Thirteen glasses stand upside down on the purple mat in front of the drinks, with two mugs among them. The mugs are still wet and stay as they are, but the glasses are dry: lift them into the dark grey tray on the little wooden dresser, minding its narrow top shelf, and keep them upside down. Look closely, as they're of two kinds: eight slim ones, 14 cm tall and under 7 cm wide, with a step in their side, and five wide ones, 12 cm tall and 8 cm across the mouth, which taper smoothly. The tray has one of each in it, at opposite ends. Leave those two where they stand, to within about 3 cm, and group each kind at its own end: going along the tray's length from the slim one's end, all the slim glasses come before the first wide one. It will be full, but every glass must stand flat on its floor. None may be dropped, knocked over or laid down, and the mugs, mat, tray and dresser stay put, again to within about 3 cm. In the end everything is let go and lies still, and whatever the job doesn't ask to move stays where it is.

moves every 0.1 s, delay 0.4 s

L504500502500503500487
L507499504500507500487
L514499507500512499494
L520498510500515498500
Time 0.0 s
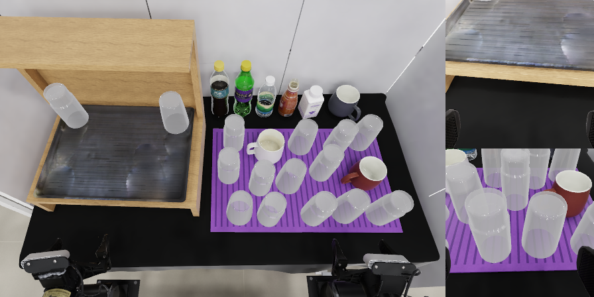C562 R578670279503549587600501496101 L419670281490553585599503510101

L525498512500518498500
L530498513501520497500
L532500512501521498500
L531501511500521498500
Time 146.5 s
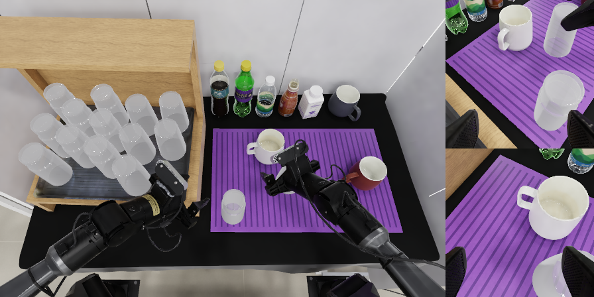C562 R537672327467572562588500547076 L486662307558564550565500424070

R517507502499506500500 L518514497500504500500
R513507502500505500500 L515513497500503500500
R511508502500504500500 L514512497500503500500
R511508503500504500500 L514513497500503501500
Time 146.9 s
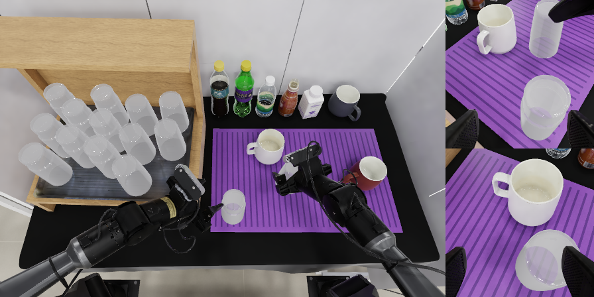C562 R545675327474573563592500539076 L494667307562564546560500420070

R510507503500504500500 L512512498
R509506503500503500500 L511511498499502500500
R508506502 L511510498
R508506502500503500500 L511510498500503500500
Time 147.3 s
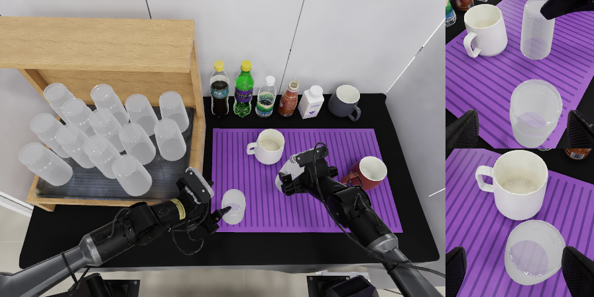C562 R549677327477573564594500534076 L499670306563564544557500418070

R508506502 L511510497
R506505502 L508508497
R504503502 L506506497
R502502501 L503505498
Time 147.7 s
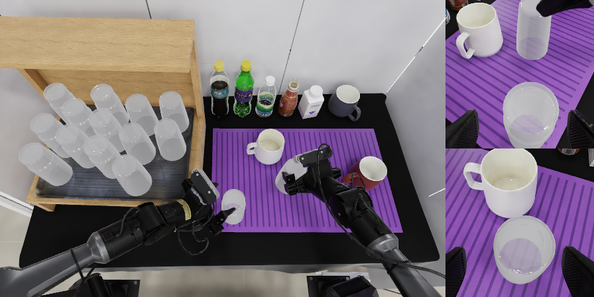C562 R552679328479573565595500531076 L501672306564564543556500417070

R501502501 L503505498
R501502501 L503505498
R501501501 L503505499
R501502501 L502505499
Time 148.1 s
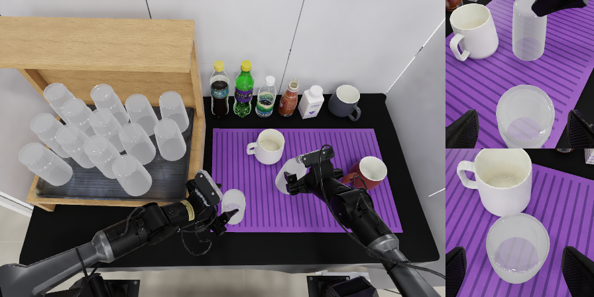C562 R553680328480573565596500530076 L503673306564564542554501416070

L501503499
hold
hold
hold
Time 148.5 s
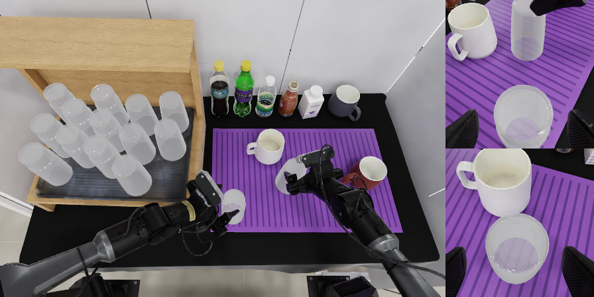C562 R553680328480573565596500529076 L504674306565564541554500416070

hold
R499509504499501500511 L503509503500500500511
R498516508499501500511 L506516504500500500511
R498517508499501500506 L507517505500500500505
R498516508 L506515505
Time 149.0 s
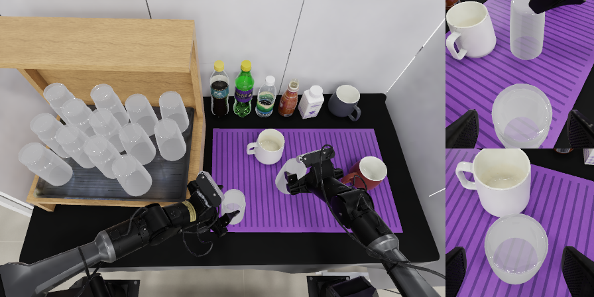C562 R553680328480573565596500529076 L504674305565564541554500416070

R498513507 L506512505
R498512506 L505510504
R498510505 L504508504
R498509505 L503507503
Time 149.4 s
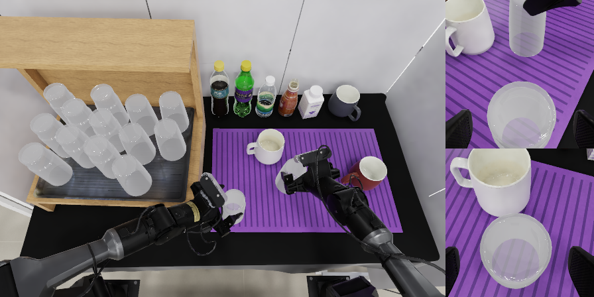C562 R553684330480574565596500528087 L506679306564565541554500416080

R498508505 L503507503
R498509504 L503507503
R498508503 L502506503
R498506502 L501504502
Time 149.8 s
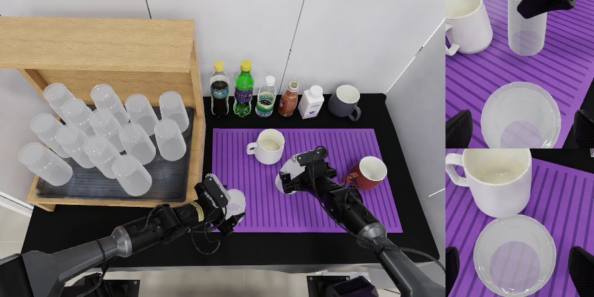C562 R552688332481573565596500528087 L507683307564565541554500416080

R499503501 L500501502
hold
hold
hold
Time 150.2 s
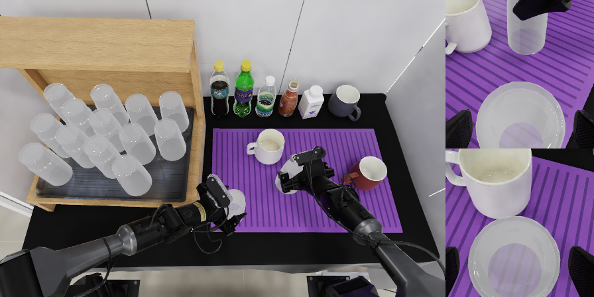C562 R552690333481573565596500528087 L509685308564565541553500416080

hold
hold
hold
hold
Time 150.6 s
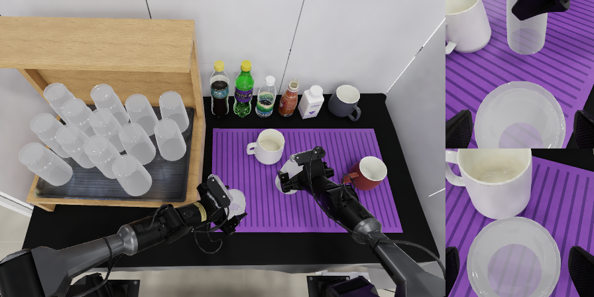C562 R552690334481573565596500528087 L509685308565564541553500415080

hold
hold
R500500500500500500460 L500500500500500500460
R500500500500500500460 L500500500500500500460
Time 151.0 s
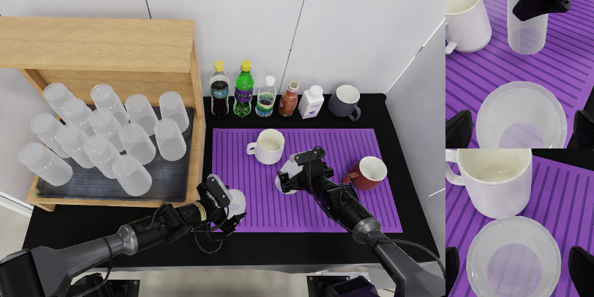C562 R552691334481574565596500528087 L508685308564564541554500416080

R500500500500500500460 L500500500500500500460
R500500500500500500460 L500500500500500500460
R500500500500500500460 L500500500500500500460
R500500500500500500460 L500500500500500500460
R499493500 L498491498
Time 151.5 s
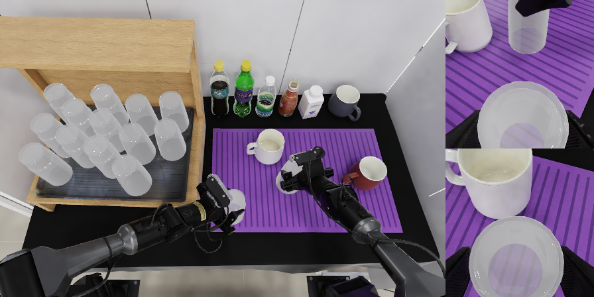C562 R552691334481574565596500528066 L508685308564564541554500416060

R497485499 L496482496
R492478499500497500490 L489475491
R486471499501495500490 L485468487501501499490
R478467500503493501490 L481464483502502498490
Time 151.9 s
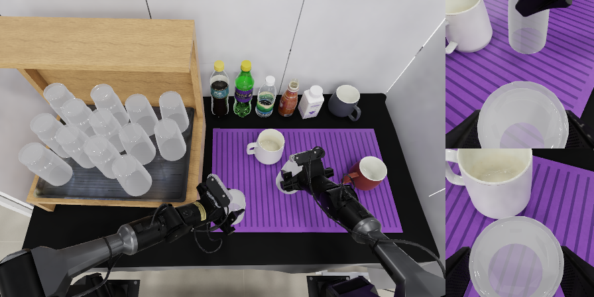C562 R552691334481574565596500528066 L508685308564565541554500416060

R473465501505492502490 L477465480502502497490
R470467502505491503490 L473470477502502497490
R469469501505491502490 L470475476501501498490
R468469501504491503490 L469475478
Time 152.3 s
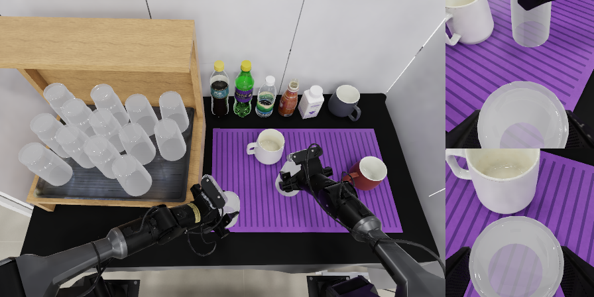C562 R550689332481577561595499531066 L504682305562568540554500416060

R468471501504491503490 L469473481
R470471501503491502490 L467472485502498498490
R470472500503492502490 L466472489502496497490
R469472500503492502490 L464472495502494498490
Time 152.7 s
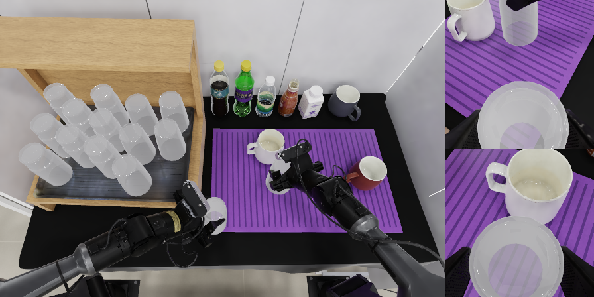C562 R541682331474576559591499541066 L494674298563567539553500415060

R469472500503492503490 L463473499502492498490
R469472500503492502490 L462472502502490498490
R469473500503492502490 L462470504503489498490
R469473499502493503490 L462470506503487497490
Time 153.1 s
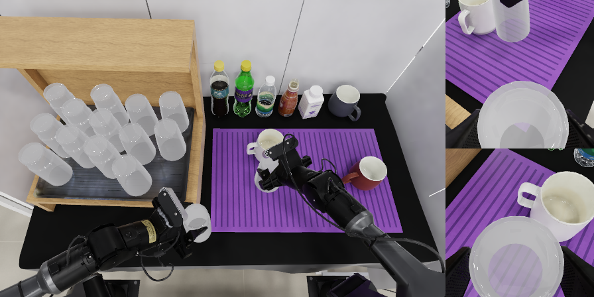C562 R531677331468576557587499550066 L484667293563567540554500416060

R469473499503493503490 L461471507503486498490
R469473499503493503490 L461472508503484498490
R469472499503493503490 L461472508503483498490
R469472499503493503490 L461472508503482498490
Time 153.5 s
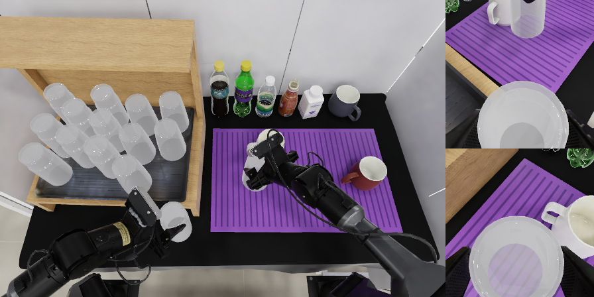C562 R522672330463576554582499558066 L471661293557567547563500423060

R469472499502493503490 L460472508503480498490
R469472498502493503490 L461473508503480498490
R469472498502494503490 L461474508504479498490
R469472497503494503490 L463476508504480499490
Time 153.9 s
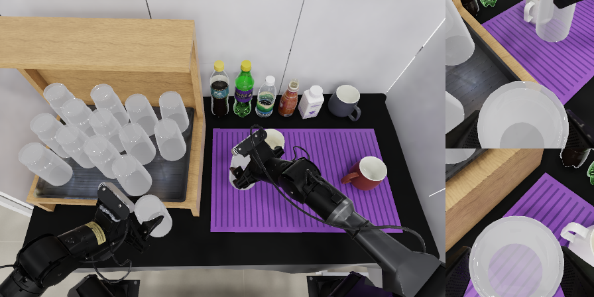C562 R512667329458576550577499564066 L458655295548568556576500435060

R469472497503494503490 L465477507504480498490
R469472497502494503490 L466480508504480498490
R470472498502494503490 L466482510504480499490
R470474497503494503490 L467486513503480499490
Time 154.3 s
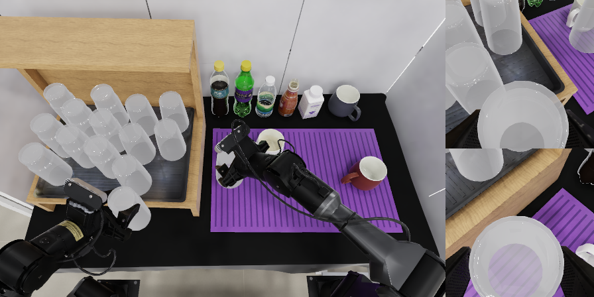C562 R502663329455576547572499570066 L446650298533567566589500455060

R469475496503494503490 L468489515503480499490
R468476496502494503490 L468494518503481499490
R468477496502494503490 L467496521504481500490
R468479497502495504490 L465496525505481500490
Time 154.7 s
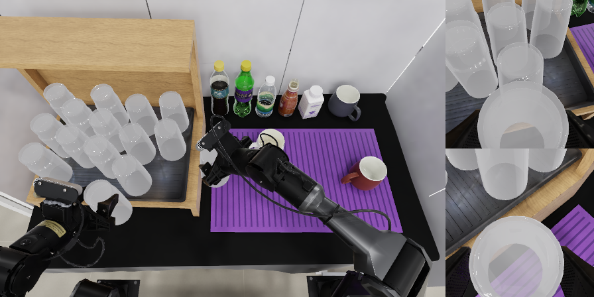C562 R492658328452576544567500574066 L434646301517566573597501477060

R468480496502495504490 L465498526505482500490
R478482497502496504490 L476497519504488500490
R481483497502497504490 L479496518504490501490
R481483497502497504490 L480496518504491501490
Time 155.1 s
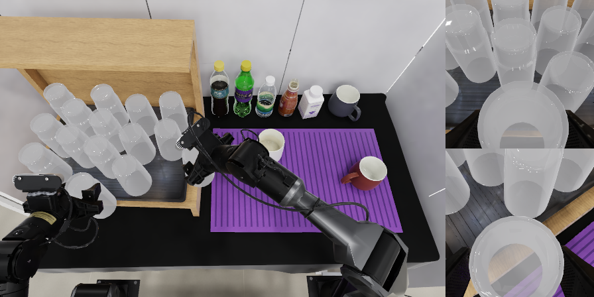C562 R482656327449576540562500579066 L423646305500567574600500500060

R480483497502497504490 L478496519505491501490
R486483497502497504490 L484494514505494501490
R488484497502498504490 L487494513504496501490
R489483498502498504490 L490494513504497501490
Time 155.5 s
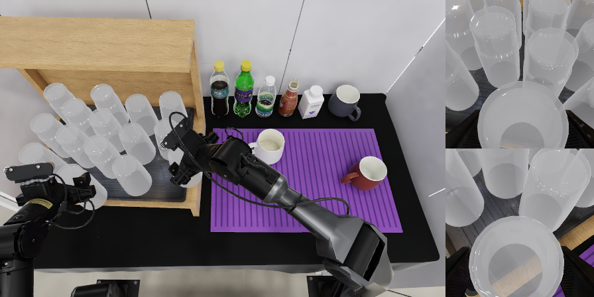C562 R474656327448576538559500581066 L415648311490567573599500513060

R489483498503498504490 L491493513504497501490
R490483497502498504490 L492491512505497501490
R492483497502499504490 L492491511505498501490
R492482498502499504490 L492490511505497501490
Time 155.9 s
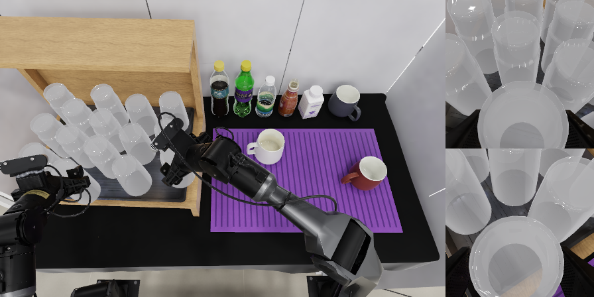C562 R469656327447576537557500582066 L410650315484567572598501521060

R492482498502499505490 L492490511505498501490
R493482499503498504490 L493489511505498501490
R495482498503499504490 L494488508506498502490
R497481498502499504490 L497486506506499502490
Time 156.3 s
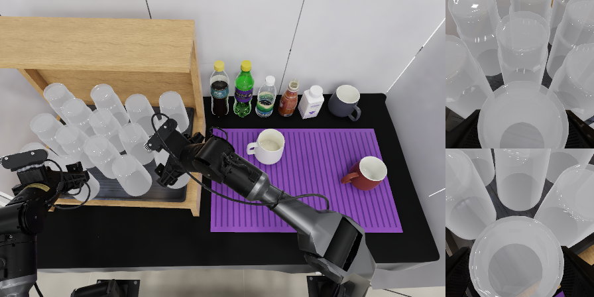C562 R466657327447577536556500583066 L407652318483568571597500523060

R498481497502499505490 L497486505506499502490
R499481498503499504490 L497487504505499501490
R499481498503500504490 L498487504505499501490
R499482499502500504490 L498487504505500501490
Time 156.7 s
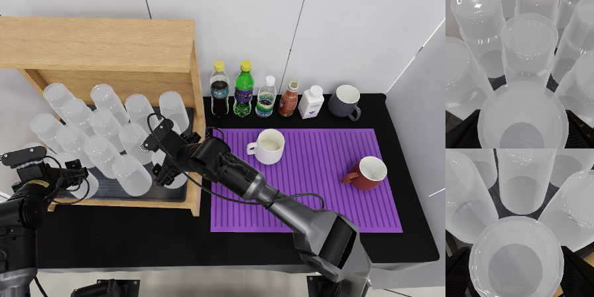C562 R464657327446577536555500583066 L406653320482569571597500525060

R500485498502500504490 L498489504504500502490
R501489499 L499492502503500501490
R501494499 L499496501
L499498500
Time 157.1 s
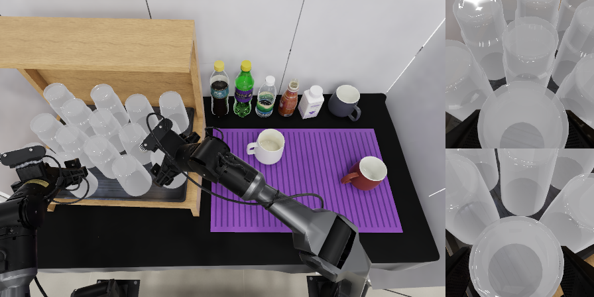C562 R464656327446576536555500584066 L406652320482568571597500525060

hold
R499502500
hold
hold
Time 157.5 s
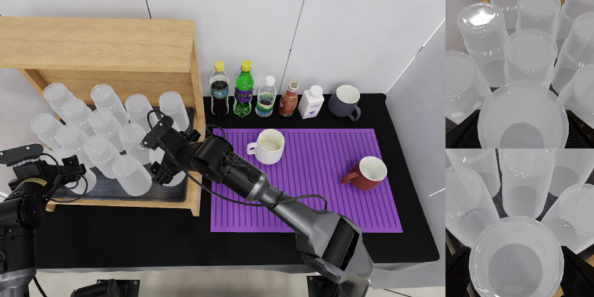C562 R464652326444574537555500584066 L405650321481565573597500525060

hold
R498508501 L499506502
R496514501 L498510503
R495517501 L498514504
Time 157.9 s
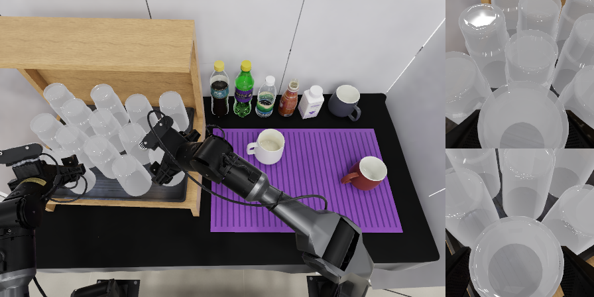C562 R464653326443574537555500584066 L405650321481565573597500525060

R495515501 L498517503
R495511501 L499516503
R497507501 L500512502
R498507501 L500511502500500499490
R499509502 L500512501
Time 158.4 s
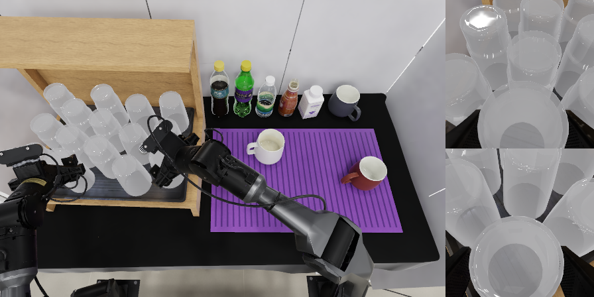C562 R463657326444574537554500584066 L404651322480564574597501525060

R499510502 L500513501
R499509502 L500513501
R499507502 L501510500
R500504501 L501508500
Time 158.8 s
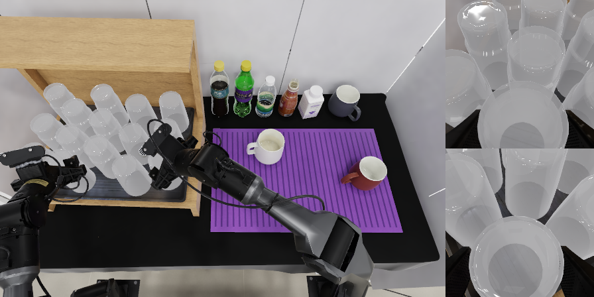C562 R462660326443573537554500584066 L404653323480564575597501525060

R500502501 L501507500
L501506499
L501505499
L501505499
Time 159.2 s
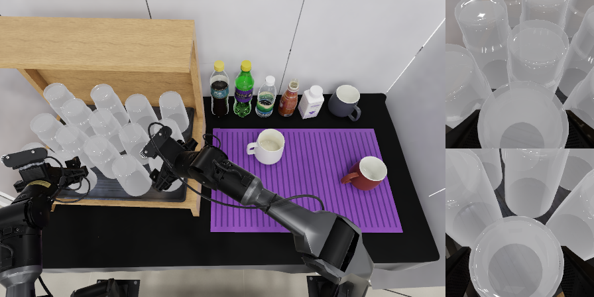C562 R461662326443574537554500584066 L404656323480563575597501525060

L501504499
L501503500
hold
hold
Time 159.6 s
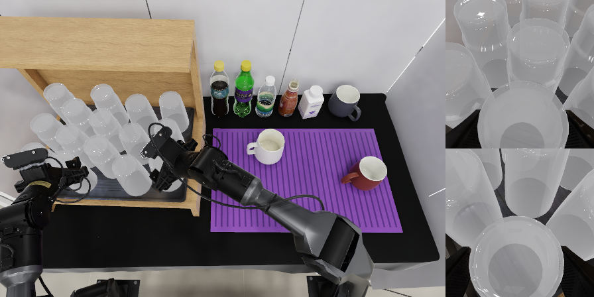C562 R461662326443573537555500584066 L404656323480564575597500525060

hold
hold
R500501500500500500514 L500500500500500500514
R500501500500500500511 L500500500500500500511
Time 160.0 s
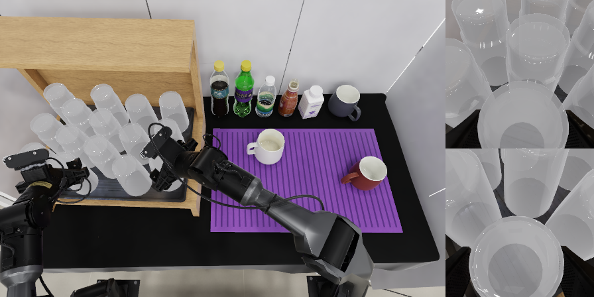C562 R461662326443573537555500584066 L404657323481564574597500525060

R500500500500500500508 L500500500499500500508
R501504500 L500503498
R501506499 L501504497
R501506499 L501506497
R504500498 L502499494
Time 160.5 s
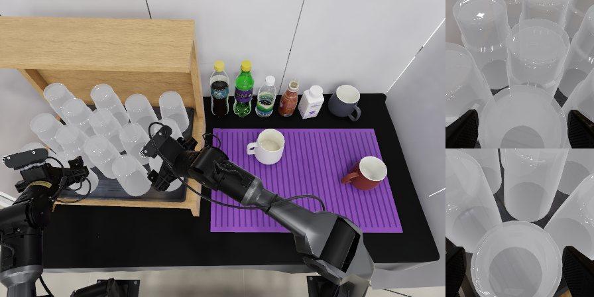C562 R461661327442572538555500584076 L404656323480563575597500525070

R507493496 L502492491
R513484492500499500500 L504483485
R517476488502499502500 L505477480
R523474484503499505500 L507476473499499500500
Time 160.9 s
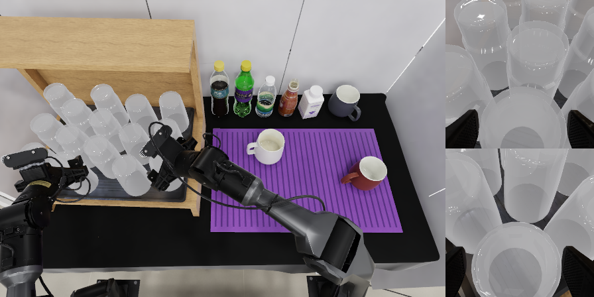C562 R461661327442572538555500584076 L404656323480563575597500525070

R526477480504499507500 L508477468
R521484484504499506500 L506484471
R515488490503499505500 L505490478499499500500
R510493493501499503500 L503494485
